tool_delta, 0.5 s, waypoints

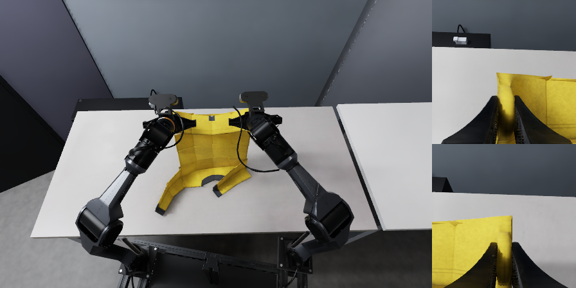R 116 635 518, -3 64 77, 100 0 3, 12. L -147 640 511, -1 64 77, 100 -1 2, 12. Camera 1013, 0 84 54, 100 1 0

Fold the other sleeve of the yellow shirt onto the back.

R502501527498500499488 L505498525504501502488
